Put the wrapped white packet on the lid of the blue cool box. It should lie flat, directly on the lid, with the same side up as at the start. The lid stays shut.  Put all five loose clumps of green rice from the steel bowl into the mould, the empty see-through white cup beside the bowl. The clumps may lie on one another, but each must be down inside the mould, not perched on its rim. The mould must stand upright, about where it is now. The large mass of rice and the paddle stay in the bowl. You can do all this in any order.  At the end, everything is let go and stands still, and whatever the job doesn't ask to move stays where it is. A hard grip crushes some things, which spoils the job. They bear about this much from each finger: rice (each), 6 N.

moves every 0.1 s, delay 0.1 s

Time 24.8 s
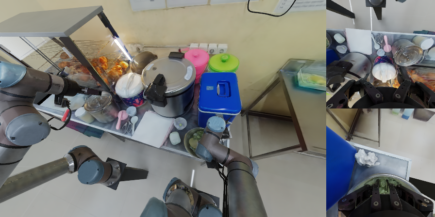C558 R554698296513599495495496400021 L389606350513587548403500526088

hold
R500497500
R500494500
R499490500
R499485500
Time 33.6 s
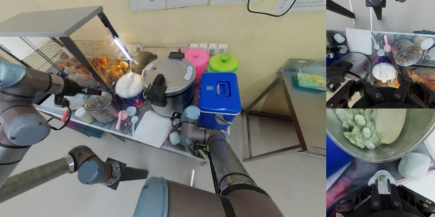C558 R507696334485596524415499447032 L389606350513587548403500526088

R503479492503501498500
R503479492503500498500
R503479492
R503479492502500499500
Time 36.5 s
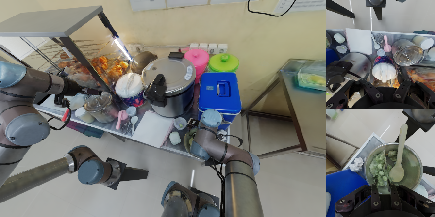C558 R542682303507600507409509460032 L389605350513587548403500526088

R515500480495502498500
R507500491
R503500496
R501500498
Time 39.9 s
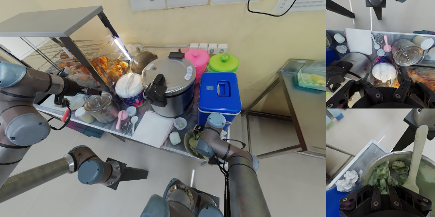C558 R547699298503600493408500461019 L389605350513587548403500526088

R500481502
R499479502502500499500
R499478502503500498500
R499477501504500498500
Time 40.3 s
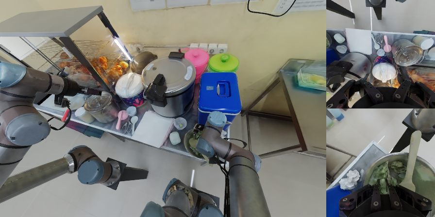C558 R547694298504600494408501461019 L389605350513587548403500526088

R499477501505500497500
R499477500505500497500
R498477500505500497500
R498477499505500497500
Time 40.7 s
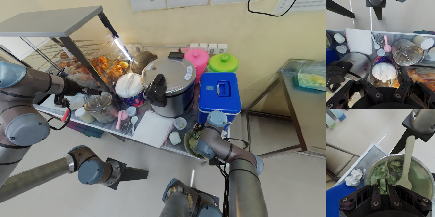C558 R547689298506600497408504461019 L389605350513587548403500526088

R497478498505500497500
R497478498504500497500
R497483498503500498500
R498489498
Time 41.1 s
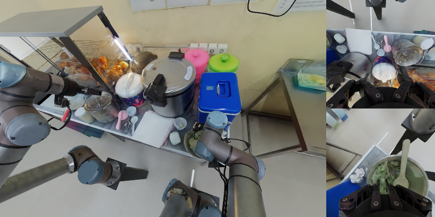C558 R546684298508600501408508461019 L389605350513587548403500526088

R499493499
R500496500
R500497500
R501498500
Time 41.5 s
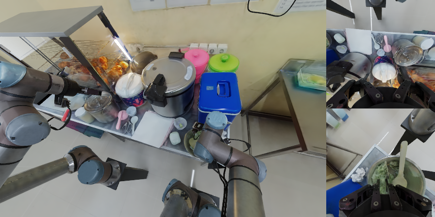C558 R546682298509600502408509461019 L389605350513587548403500526088

hold
hold
hold
hold
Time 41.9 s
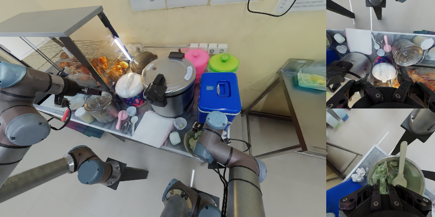C558 R546682298509600502408509461019 L389605350513587548403500526088

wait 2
R493501509502499501500
R476502531508497502500
R448503560516494505500
R417503583523490508500
R426502571520491508500
R407500574521489510500
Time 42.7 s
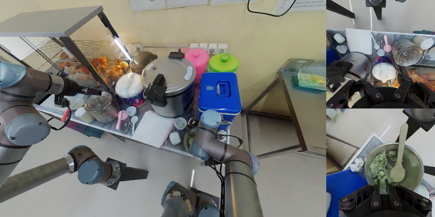C558 R536682310505599513410511459019 L389605350513587548403500526088

R401499566520488512500
R409498554517489511500
R431499537512492509500
R455499522507494506500
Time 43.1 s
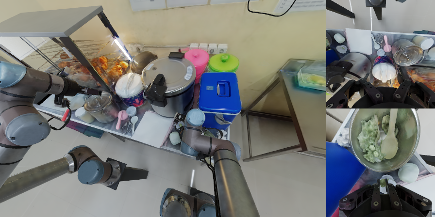C558 R515682326495595530413510452019 L389605350513587548403500526088

R475500511504497503500
R487500505
R493500502
R496500501
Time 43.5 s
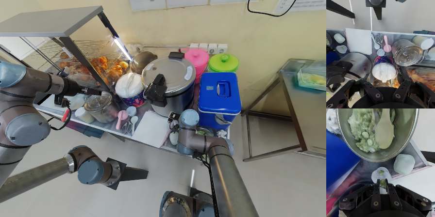C558 R507682330491594534414510450019 L389605350513587548403500526088

R498501500
hold
hold
hold
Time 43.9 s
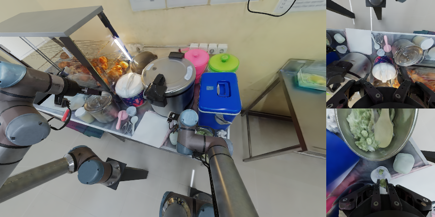C558 R506682330490593534414510450019 L389605350513587548403500526088

hold
R500505501
R500510503498500501500
R500514506
R499517507
R499517509498500501500
R499518509
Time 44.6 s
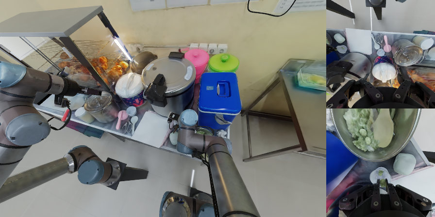C558 R506686331490594533414508449019 L389605350513587548403500526088

R498518509498500501500
R498519509
R498519509498500502500
R498519509
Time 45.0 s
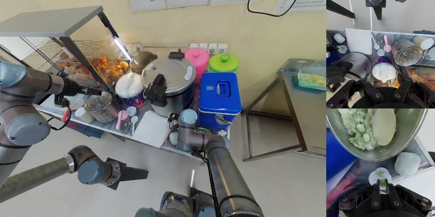C558 R505691333489594531414506449019 L389605350513587548403500526088

R498519509498500502500
R498519509
R498519508
R498519508498500501500
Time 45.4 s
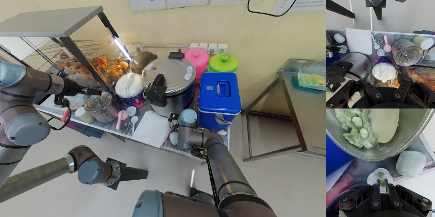C558 R505696334487595529414504449019 L389605350513587548403500526088

R498517507
R498516507
R498513506
R498510505
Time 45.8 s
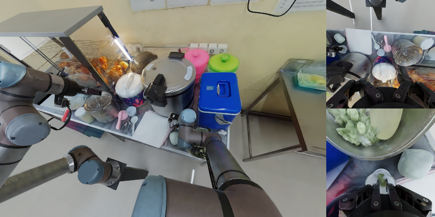C558 R504700336487595528414503449019 L389605350513587548403500526088

R499507504501500500506
R499504503501500500506
R500502503501500500506
R500501501500500500506
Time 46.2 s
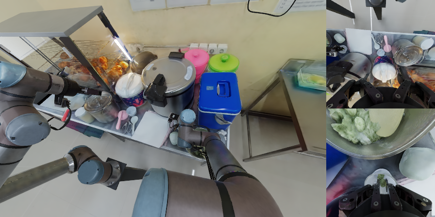C558 R504702337487595528414503449024 L389605350513587548403500526088

hold
R500499500
R500497500
R500495499
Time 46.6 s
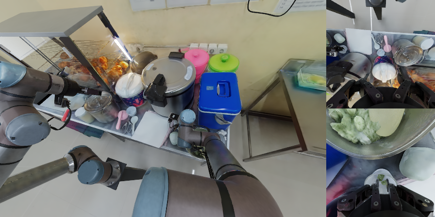C558 R504702336487595528414503449025 L389605350513587548403500526088

R501489498
R502484497
R503480496501500499506
R504478495502500499506
